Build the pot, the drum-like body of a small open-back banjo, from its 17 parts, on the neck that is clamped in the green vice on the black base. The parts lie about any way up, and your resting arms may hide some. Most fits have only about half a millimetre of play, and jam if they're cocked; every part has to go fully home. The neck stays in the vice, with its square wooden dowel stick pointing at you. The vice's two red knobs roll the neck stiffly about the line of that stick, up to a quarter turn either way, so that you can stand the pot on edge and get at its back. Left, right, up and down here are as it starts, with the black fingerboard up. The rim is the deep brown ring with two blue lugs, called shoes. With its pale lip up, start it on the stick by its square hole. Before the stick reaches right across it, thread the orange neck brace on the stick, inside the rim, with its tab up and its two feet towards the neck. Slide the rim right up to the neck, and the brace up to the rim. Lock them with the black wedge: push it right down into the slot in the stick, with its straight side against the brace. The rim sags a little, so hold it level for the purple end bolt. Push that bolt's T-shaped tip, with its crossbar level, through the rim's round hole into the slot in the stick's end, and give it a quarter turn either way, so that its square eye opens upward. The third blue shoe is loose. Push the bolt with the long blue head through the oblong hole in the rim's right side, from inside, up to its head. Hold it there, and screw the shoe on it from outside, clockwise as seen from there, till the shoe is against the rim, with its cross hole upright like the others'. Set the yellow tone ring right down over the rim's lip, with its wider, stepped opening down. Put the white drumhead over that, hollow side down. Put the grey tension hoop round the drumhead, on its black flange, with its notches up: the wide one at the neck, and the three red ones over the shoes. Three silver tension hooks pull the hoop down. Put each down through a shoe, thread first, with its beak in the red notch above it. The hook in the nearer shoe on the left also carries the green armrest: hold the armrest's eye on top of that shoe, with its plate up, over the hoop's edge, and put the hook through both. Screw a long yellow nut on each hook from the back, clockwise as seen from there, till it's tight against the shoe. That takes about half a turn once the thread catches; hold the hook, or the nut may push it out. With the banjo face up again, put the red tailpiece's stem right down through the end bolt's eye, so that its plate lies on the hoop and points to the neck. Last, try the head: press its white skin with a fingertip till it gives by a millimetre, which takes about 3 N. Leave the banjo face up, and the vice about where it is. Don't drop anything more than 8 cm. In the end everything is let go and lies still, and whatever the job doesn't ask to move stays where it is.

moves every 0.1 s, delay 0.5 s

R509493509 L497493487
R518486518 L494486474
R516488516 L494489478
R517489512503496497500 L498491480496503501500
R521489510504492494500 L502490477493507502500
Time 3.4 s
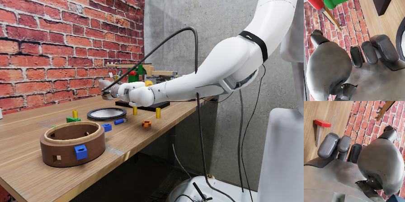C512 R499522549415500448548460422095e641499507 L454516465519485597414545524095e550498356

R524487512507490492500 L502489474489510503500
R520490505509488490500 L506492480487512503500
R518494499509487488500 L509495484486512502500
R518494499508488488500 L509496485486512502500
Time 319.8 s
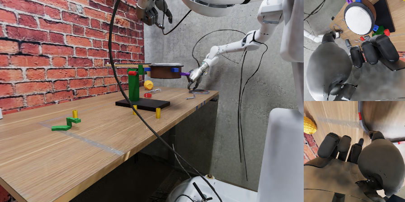C512 R579550593487587547596499528022e658464535 L516457451567569528433539563033e529463334

R498507504
R498505502
R498501501
hold
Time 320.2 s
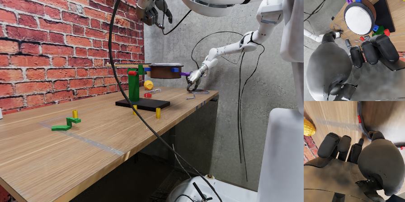C512 R578553595487587547596499528022e654465535 L516457451567569528433539563033e529463334

hold
hold
hold
R501501499500500500476
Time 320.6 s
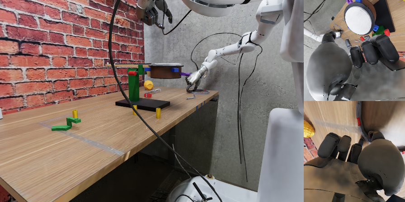C512 R577556596487587547596499527022e652466535 L516457451567569528433539563033e529463334

R500501500500500500476
R500500500
hold
hold
hold
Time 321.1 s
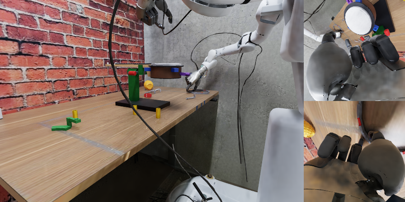C512 R577556596487587547596499527005e652466535 L516457451567569528433539563033e529463334

R500501500
R500502500
R500502500
R501503500
R501503500
R501503500
R501503500
R501503500
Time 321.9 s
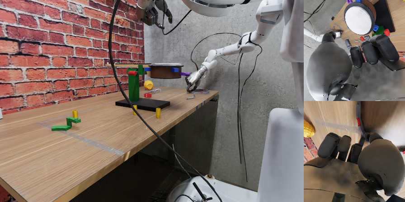C512 R577556596487587548596499527003e652466535 L516457451567569528433539563033e529463334

R501502499
R501502499
R502503499
R502503500
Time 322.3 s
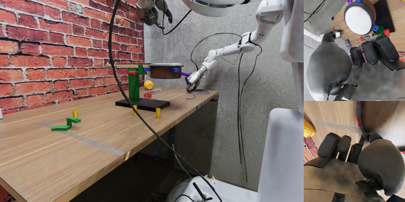C512 R577556596487587547596500527003e651466535 L516457451567569528433539563033e529463334

R502503499
R502502499
R502502499
R502503500
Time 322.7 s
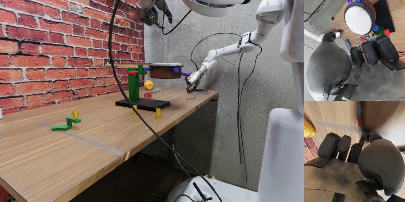C512 R577556596487587548596500527003e651466535 L516457451567569528433539563033e529463334

R502503500
R502502499
R502502499
R502503499
R502503499
R502502499
R502487499 L509500494502503504500
R502472499 L518501488504506509500
R501467502 L519501486504506509500
R494469495500499500500 L518501486504506508500
R489473485499498500500 L518501486504506509500
R485471481498496501500 L519501486504505510500e521507485
R492482490 L511501491502503506500e513499487
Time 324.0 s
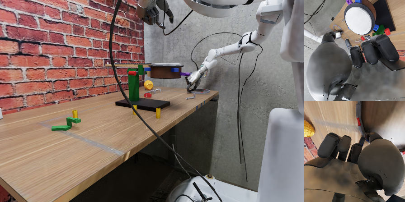C512 R577553595487587547596499527003e653465535 L518457450564572527433535566033e531464333

R489486488499498500500 L510501491501503506500
R484484480499497500500 L513501489502503508500
R478480474498495501500 L517500487503504510500
R486487483499496501500e500492503 L512501491502503507500
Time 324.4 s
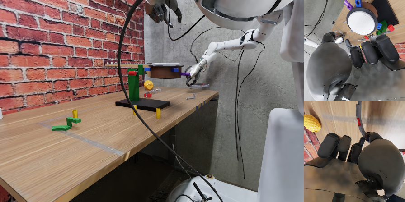C512 R574541592486588545596500529003e656462536 L526457445557578526436522573033e538469329

R485487482499497501500e501490503 L511501492502503507500e514501490
R486487480499496500500 L513501489502503509500e517501488
R481485473498495500500 L516501487501503510500
R486489482499497500500 L511501491501502507500
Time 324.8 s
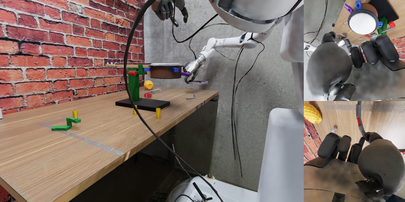C512 R568534583484589542594501534003e656460536 L532457440548584526438512578033e545471324

R484488481499497501500e499494502 L511500492501502507500
R483486478499496502500e500492503 L513501489501503509500e517503491
R481485473499495501500 L516501488501503511500e521502489
R488491482500497500500 L510501491501502507500
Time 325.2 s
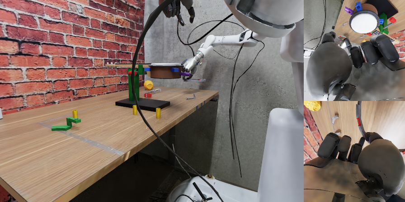C512 R563530576481590539593503537003e656459537 L537458437540588526440504580033e550474322

R486489481500496501500 L504500496500500503500
R484487477499496501500e497493503 L499500499e504492493
R479483470498495502500e496491504 Le503490492
R488490483500497500500
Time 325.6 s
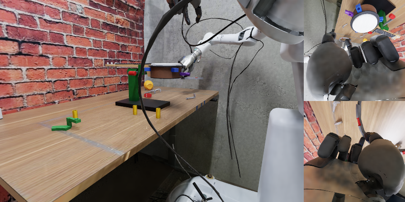C512 R556524567478591536591505542003e655458538 L542458433531592525444496583033e556476320

R488490482501497500500
R484487477500496501500
R480484469499495502500
R487489480500497501500e496494503 Le503493494
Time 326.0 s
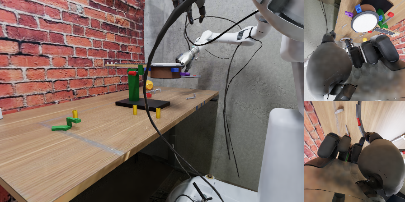C512 R549519556474591533588508547003e653457538 L544458431526593525445493583033e559475317

R487489480500497501500e497492503 Le503492493
R486487477500496501500
R482484471500495502500
R487489480500497501500
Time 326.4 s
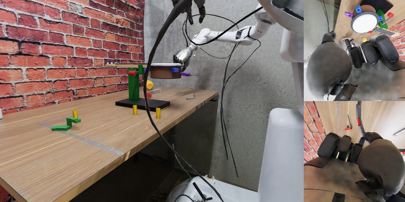C512 R544515549473591532586508550003e651456539 L543458431526593525444493583033e560474316

R487489479500497501500
R485487476501497501500
R481483469500496502500e489495503
R487488479500497501500e492493503 Le502495496
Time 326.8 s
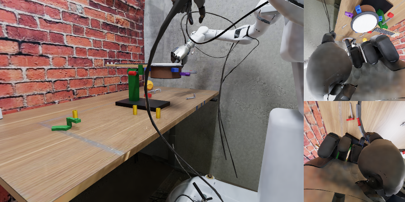C512 R539510540470591529583510554003e649455540 L543458431526593525444493583033e560472315

R488489480501497501500 Le502494496
R486487477501498501500
R482484468500496501500
R488489478
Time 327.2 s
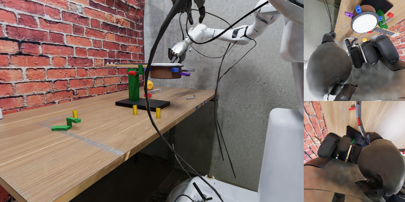C512 R533505530468590528581511557003e645455540 L543458431526593525444493583033e560472315

R487489478
R485487475501498501500
R483485467501497501500
R488489477
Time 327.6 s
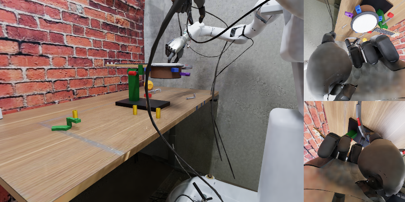C512 R527500519466590527578512561003e641454541 L543458431526593525444493583033e561470314

R489490477501498501500
R486490473
R484487465501498500500
R489491476
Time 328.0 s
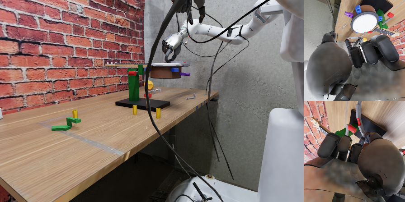C512 R522496511465590527577512562003e635455541 L543458431526593525444493583033e561470314

R489492476502499500500
R487493472503500499500
R485490462
R489493474 Le502495497
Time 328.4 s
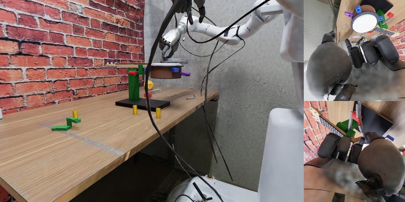C512 R517492501464589527576511564003e629455540 L543458431526593525444493583033e561470314

R490494475502500499500 Le502495496
R488495472503501498500
R486493462503500499500
R490495474
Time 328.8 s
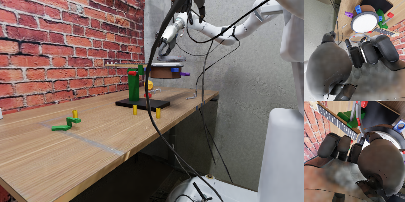C512 R512489491465589529576509564003e621456539 L543458431526593525444493583033e561470314

R491497474502501500500
R490500474503503499500
R491500469503502499500
R492499475
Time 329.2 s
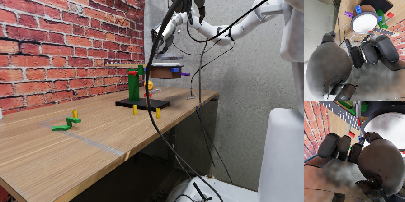C512 R508487480467589532577506564003e612456536 L543458431526593525444493583033e561469313

R494499483501501500500
R497505490
R498509495e499496501
R500510496e500495502
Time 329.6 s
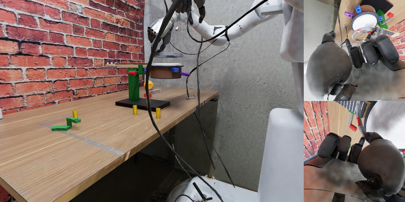C512 R504486470469588536579503562003e604457531 L543458431526593525444493583033e561469313

R500508499
R499507498501501500500
R499508497
R500509496
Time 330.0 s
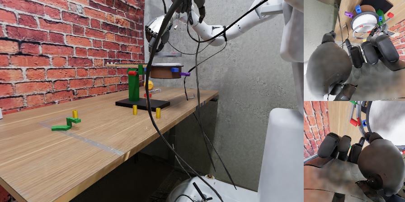C512 R501487464469587538580502561003e599458528 L543458431526593525444493583033e561469313

R500507497
R500503498
Le502496497
Le502496497
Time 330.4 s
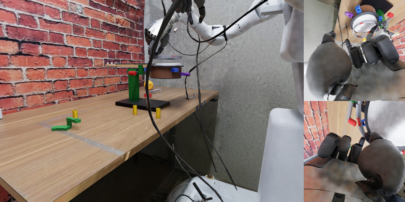C512 R501490463469587539580502560003e599457528 L543458431526593525444493583033e561469313

hold
hold
hold
R502502499498501501500
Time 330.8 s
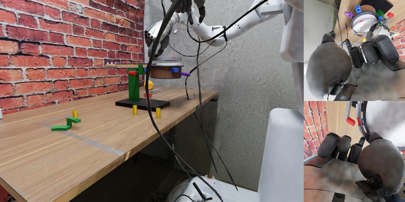C512 R501492462470587539580501560003e599458528 L543458431526593526444493583033e561469313

R503503498496503502500
R503502499497502501500
R502501500
hold
hold
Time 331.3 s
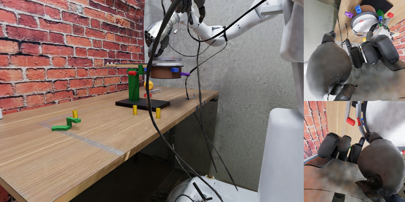C512 R501492462469587538580502560003e600459528 L543458431526593525444493583033e562468312

hold
R501498500
R501498500501500501500
hold
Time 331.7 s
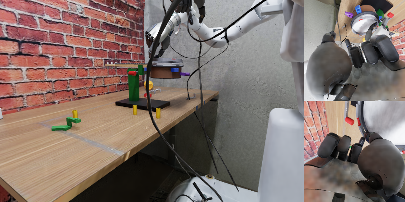C512 R502493461469588536581505558003e602461528 L543458431526593525444493583033e562468312

hold
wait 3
R500502501
R500503501
R500504500
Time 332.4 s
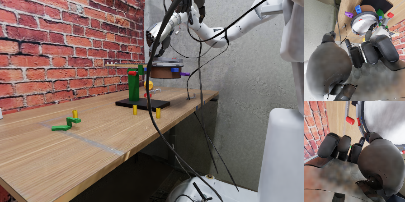C512 R502492461468587537581505558003e602461528 L543458431526593525444493583033e562468312

R500503499
R500504499
R500504500
R501505500
R500505500
R500505499
R500504499
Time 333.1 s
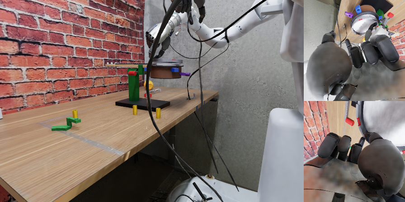C512 R502493462468587537581505558003e602461528 L543458431526593525444493583033e562468312

R500504499
R500504500
R500503500
R500502500
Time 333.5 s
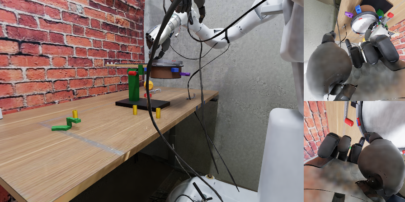C512 R502495462468587537581505558003e603462528 L543458431526593525444493583033e562468312

hold
hold
hold
hold
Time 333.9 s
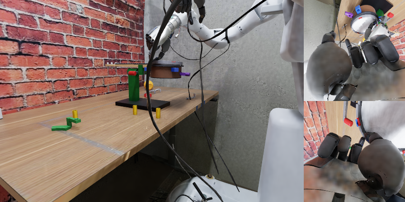C512 R502496462468587537581505558003e603462528 L543458431526593525444493583033e562468312

R501501500499500499514
R501501500499500499511
R500500500500500500506
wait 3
R500499499500500500508
R500499499500500500508
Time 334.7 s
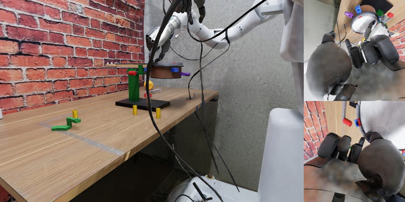C512 R502496462469588536581505558009e603462528 L543458431526593525444493583033e562468312

R500497500
R500496500
R500491500
R500487500
R499481500
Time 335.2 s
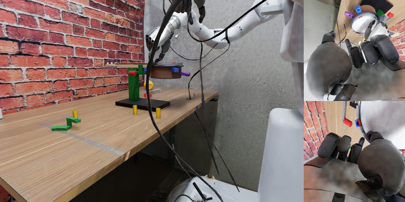C512 R502496462469588537581505558013e603462528 L543458431526593525444493583033e562468312

R499478500
R498484500
R498492500
R499497500
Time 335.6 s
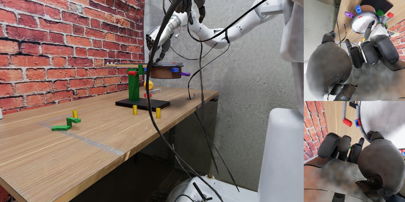C512 R502495462470588537581504558015e603462529 L543458431526593525444493583033e562468312

hold
hold
hold
hold
